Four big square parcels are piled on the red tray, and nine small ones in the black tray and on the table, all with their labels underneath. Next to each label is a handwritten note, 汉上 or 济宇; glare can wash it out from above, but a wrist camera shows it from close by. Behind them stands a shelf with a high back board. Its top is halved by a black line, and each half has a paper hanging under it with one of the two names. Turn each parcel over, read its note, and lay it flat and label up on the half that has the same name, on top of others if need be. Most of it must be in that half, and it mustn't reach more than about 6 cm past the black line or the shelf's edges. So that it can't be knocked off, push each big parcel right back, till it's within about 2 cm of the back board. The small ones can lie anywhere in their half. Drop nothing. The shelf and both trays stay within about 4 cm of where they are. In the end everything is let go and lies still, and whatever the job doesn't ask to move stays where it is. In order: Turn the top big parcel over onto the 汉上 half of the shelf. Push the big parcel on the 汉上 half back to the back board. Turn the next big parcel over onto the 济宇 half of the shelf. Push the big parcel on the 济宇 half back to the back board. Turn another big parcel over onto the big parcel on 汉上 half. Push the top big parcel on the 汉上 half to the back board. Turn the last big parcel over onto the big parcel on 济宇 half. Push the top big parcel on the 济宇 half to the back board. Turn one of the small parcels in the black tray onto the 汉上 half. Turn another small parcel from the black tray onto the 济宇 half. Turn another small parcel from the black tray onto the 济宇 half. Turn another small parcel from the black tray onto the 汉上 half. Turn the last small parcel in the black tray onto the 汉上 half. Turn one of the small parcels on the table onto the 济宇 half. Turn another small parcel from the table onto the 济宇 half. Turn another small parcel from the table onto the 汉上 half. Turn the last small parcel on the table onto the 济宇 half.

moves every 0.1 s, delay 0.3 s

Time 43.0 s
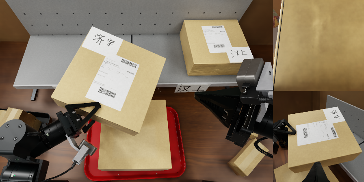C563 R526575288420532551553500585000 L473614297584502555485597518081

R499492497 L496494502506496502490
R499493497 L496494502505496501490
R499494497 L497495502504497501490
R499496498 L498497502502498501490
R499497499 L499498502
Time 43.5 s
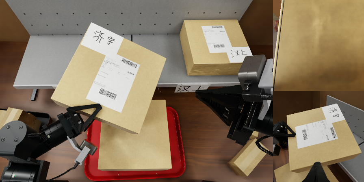C563 R526574288420532551553500585000 L473614297583501556481595526081

R499498499 L499498501
L500498500
L500498500
L500498500
L500498499
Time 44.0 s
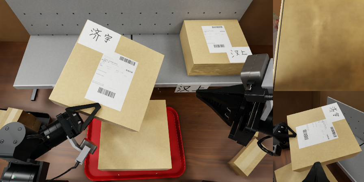C563 R526573288419532550553500585000 L472613298582501558479594528081

L500497499
L491498506499496498490
L482498513497491497490
L464500525495484494490
L451502534494479491490
L443510539492478488490
L443522540488481486490
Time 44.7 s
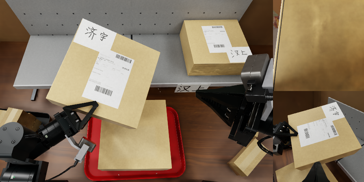C563 R526573288419531550552500585000 L469613300578500562478594528081

L444533539486484484490
L446538537487486483490
L449542534488488483490
L450544532489490483490
L453546530490492484490
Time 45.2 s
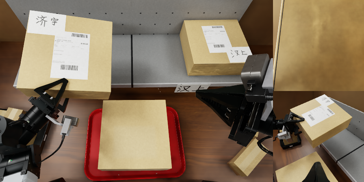C563 R526573288419531550552500585000 L446615317555495583482597519081

L455549528490493484490
L469547518491496486490
L480542510492498489490
L492534503495500493490
L497533498496501494490
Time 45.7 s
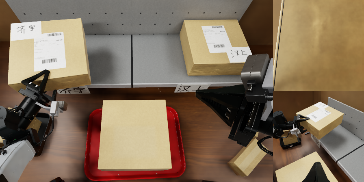C563 R526573288419531550552500585000 L425630333541494591495599510081

L500527496496501495490
L501522495495501495490
L501513495496501496490
L501509495497501497490
L501508495497501497490
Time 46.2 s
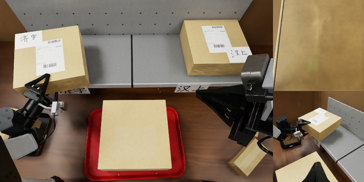C563 R526573288419531550552500585000 L422641335539494592499600507081

L501508495497501497490
L501508495497501497490
L501508495497501497490
L501507496497501497490
L501504498
L500503499
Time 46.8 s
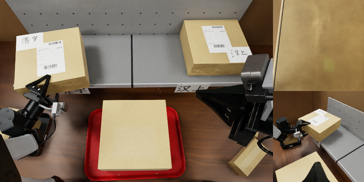C563 R526573288419531550552500585000 L422642335539495592500600506081

hold
hold
hold
hold
hold
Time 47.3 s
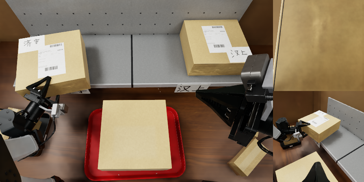C563 R526573288419531550552500585000 L422644334540496591503600504081

L500502500
L500505500
L500506500
L500507500
L500507500
L500506500
L500507500
L500506500
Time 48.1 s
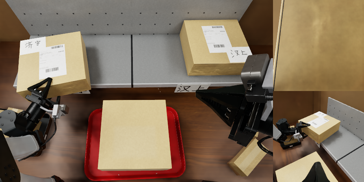C563 R526573288419531550552500585000 L422646334540496591503600503081

L500506500
L500507500
L500508500
L500509500
L500511500
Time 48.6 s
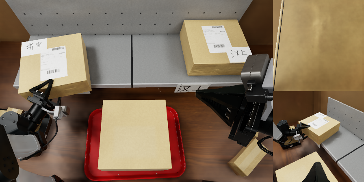C563 R526573288419531550552500585000 L422648334540495591503600504081

L500514500
L500516500
L500515499
L500500500500500500490
hold
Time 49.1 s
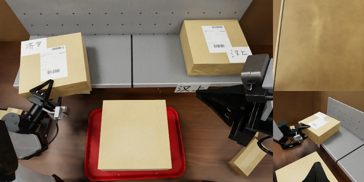C563 R526573288419531550552500585000 L422649334541493591502600507081

hold
hold
L500502500499500500514
L500503500497500501513
L500504500495500501512
L500502500494500502500
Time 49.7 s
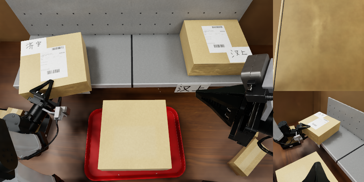C563 R526573288419531550552500585000 L422649334541492591502600508081

L500502499493496502500
L501502499493492502500
L501502499492487502500
L500502498492482501500
L500502498491480501500
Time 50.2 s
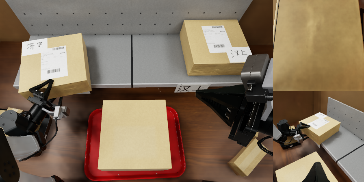C563 R526573288419531550552500585000 L422650334540501592503600498093

L497502498490478502500
L495502498489478502500
L494502497488478503500
L493502496487478503500
L493501497486479502500
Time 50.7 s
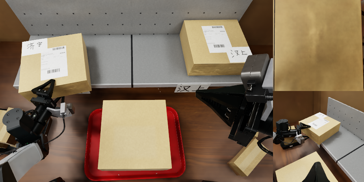C563 R526573288419531550552500585000 L423650332522514597504599485093

L493501497485482501500
L493500496483485500500
L495497495484488499500
L495494494486490498500
L496486494493494500500
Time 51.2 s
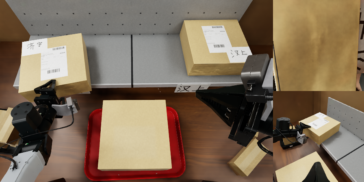C563 R526573288419531550552500585000 L424649330502533594505594467093

L497478495498498501500
L500471501505505504500
L502464507510512507500
L501470515509512506500
L501476522507511505500
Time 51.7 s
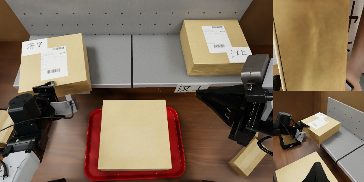C563 R526573288419531550552500585000 L424647326497548588508587452093

L497484527504507503500
L492491528502505502500
L488492528502503501500
L486491529502502501500
L486491529502502501500
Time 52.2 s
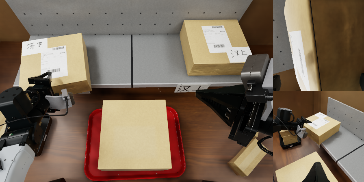C563 R526573288419531550552500585000 L422641332503542591500591458093

L486491529502502501500
L485490529503502501500
L485491529503502501500
L489491528503502501500
L493492526502502501500
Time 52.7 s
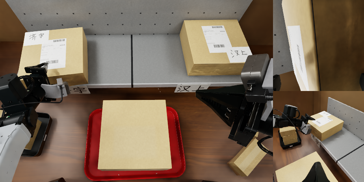C563 R526573288419531550552500585000 L416641343503543590500590457093

L497492524
L499492522
L501493517
L502493513
L502493508
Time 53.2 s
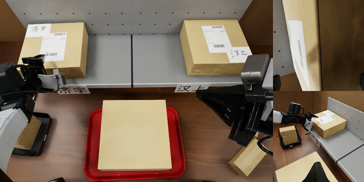C563 R526573288419531550552500585000 L412641351504542591500591458093

L502492506
L503489493
L504485479
L506482467502502501500
L505484460
L505492472
L506499484
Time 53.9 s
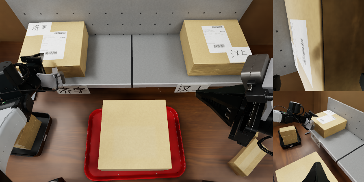C563 R526573288419531550552500585000 L412638349503541591499591459093

L505504494
L504507496
L503505497
L503505497
L503505497
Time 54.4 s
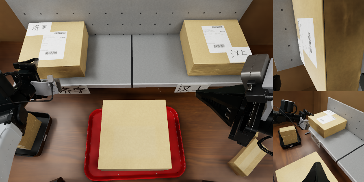C563 R526573288419531550552500585000 L412634341503539592498592461093

L503503497
L502501498
hold
hold
hold
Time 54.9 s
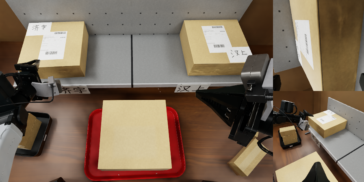C563 R526573288419531550552500585000 L412635341505540591498591460093

hold
R501511501499501500540 L508505492498501494460
R502522502499502501540 L515510484496502489460
R504546507494504504540 L529517470492504477460
R506562507490506506540 L540521461490506467460
R508572507484507511540 L547524456488506460460
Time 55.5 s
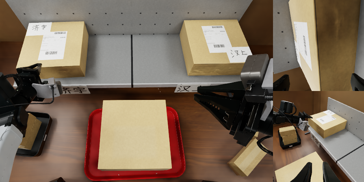C563 R526574288419531550552499585027 L414637339506542591499591458064

R507573506481508514526 L551523455487506457477
R506574507476507519510 L552523455485505456500
R505574505473507523500 L552522455485505456500
R504573503469507527500 L551521455483505455500
R503572501466507529500 L550521455482505455500
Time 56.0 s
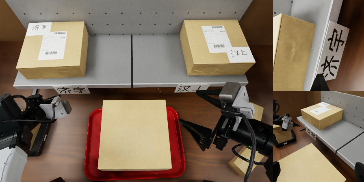C563 R529598291422529555560509580091 L429648320530551581530575442000

R502568500464505531500 L549519455481505456500
R502566499462505533500 L549519455480506456500
R502563498461503533500 L548514461481506461500
R501561497459502534500 L548511467482506465500
R501558497458500534500 L543503480487504476500
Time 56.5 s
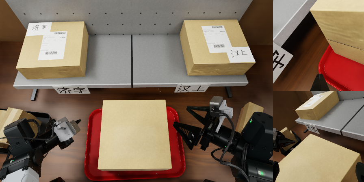C563 R532627295420522556559548565092 L448659300560544567556535425000

R501557495456499534500 L539500488488502483500
R500553493457498532500 L529500496488499489500
R499549491458497530500 L520504501487495493500
R498542489461496527500 L509506504489493496500
R498537488464496524500 L503505504491494497500
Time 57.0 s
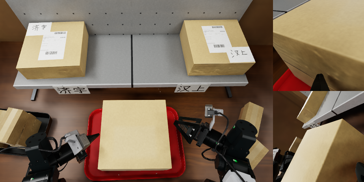C563 R534649299416512553536585538092 L465662289578529556555512417000

R497523488474497518500 L500504505494495499500
R497513488481497513500 L500502504497497499500
R497506488487498509500 L500502503497498500500
R497504489492498506500 L500503502497498500500
R497503489494498504500 L500503502497498500500
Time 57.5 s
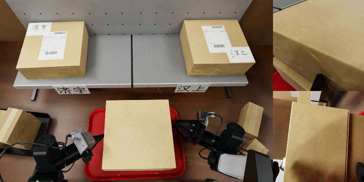C563 R535663299412508547511599505092 L469662289578530556557503418000

R497504489494499504500 L500502502
R497502490497499503500
R498500493
R499503495496499502500
R499501498
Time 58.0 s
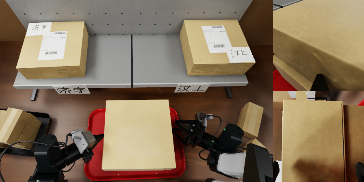C563 R534664298412507546506600498092 L469663289577531556559500419000

hold
R500497501504500498500
R500498501503500499500
hold
hold
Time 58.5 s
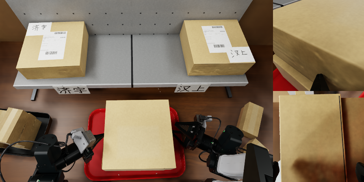C563 R534665296411506545503600493092 L469663290576531556559500420000

R500503499
R500503499
R500502499
hold
hold
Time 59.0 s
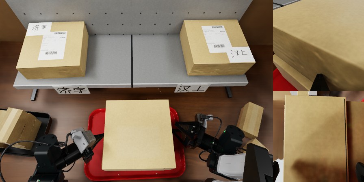C563 R534664297411506545505600497092 L469663290576531556559500420000

hold
R500500500
R500499501
hold
hold
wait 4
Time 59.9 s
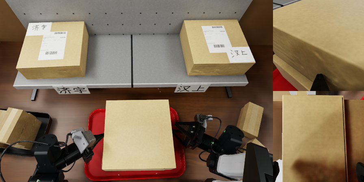C563 R534664296411506545504600496092 L469663290576531556559500420000

R499499500
hold
hold
hold
hold
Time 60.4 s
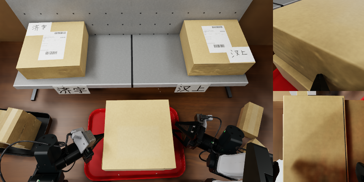C563 R534664296411506545504600496092 L469663290576531556559500420000

hold
L504499500
L507499500
L511501501
L514503502
L515506502497496500500
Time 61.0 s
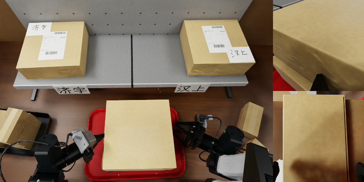C563 R534664296411505545504600496092 L470662289577531555558501418000

L514512503494494501500
L509515504493493501500
L506517505493492502500
L500516504494492502500
L496515503495493502500
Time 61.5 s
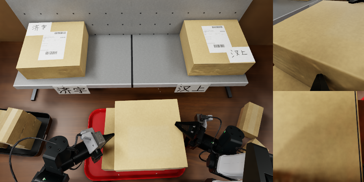C563 R534664296411506546504600496092 L479659289581527552553504416000

L494513503496494501500
L494512502497495501500
L495513500497496501500
L495513500497496501500
R500500500500500500460 L496509500498497501500
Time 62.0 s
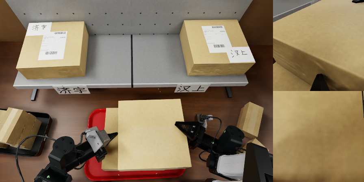C563 R534664296411506546504600496092 L481659290579529555556502417000

R500500500500500500460 L498504501
R500500500500500500460
R500499499500499500460
R500499499500499500460
hold
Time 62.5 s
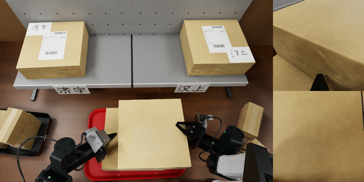C563 R534664297412506546505600496085 L480663290577531556559501419000

hold
hold
hold
hold
hold
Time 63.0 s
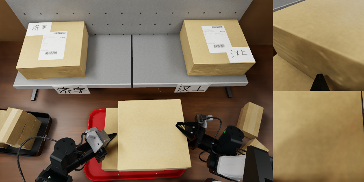C563 R534664296411506546505600496085 L480663290576531557559501420000

hold
hold
R500495501 L491500499
R500490501 L483500499
R500473501 L468498498
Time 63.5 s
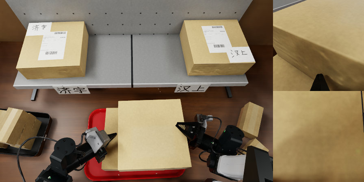C563 R534664296411506546505600496085 L480663290576531557559501419000

R501457503504500499490 L460495496503504499500
R500435504517499492490 L464488494506508499500
R499423505526499487490 L473476493512513498500
R497412505541498479490 L489461496515515499500
R495408505550497474490 L500451499518514500500
